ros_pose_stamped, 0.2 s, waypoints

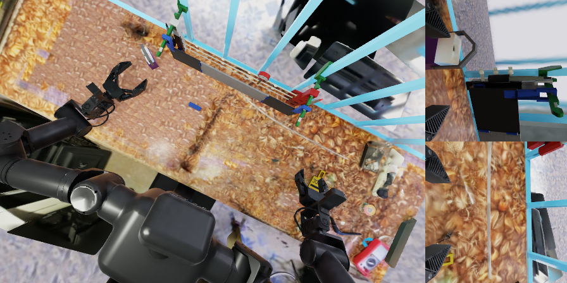R 379 -407 121, 65 5 -76, 7 -100 -1, 85. L 381 439 115, 95 -27 -16, -28 -96 -5, 92. Camera 295 32 996, -1 -1 -100, 52 -86 0
right_pose: {position: {x: 0.3788, y: -0.4071, z: 0.1206}, orientation: {x: -0.937, y: -0.031, z: -0.348, w: 0.015}}
right_gripper: {position: 0.0846}
left_pose: {position: {x: 0.3812, y: 0.4388, z: 0.1150}, orientation: {x: 0.752, y: -0.122, z: 0.644, w: 0.074}}
left_gripper: {position: 0.0916}

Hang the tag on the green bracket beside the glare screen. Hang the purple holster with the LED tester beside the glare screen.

right_pose: {position: {x: 0.3781, y: -0.4199, z: 0.1160}, orientation: {x: -0.947, y: -0.035, z: -0.320, w: 0.015}}
right_gripper: {position: 0.0844}
left_pose: {position: {x: 0.3817, y: 0.4502, z: 0.1071}, orientation: {x: 0.757, y: -0.136, z: 0.633, w: 0.085}}
left_gripper: {position: 0.0924}
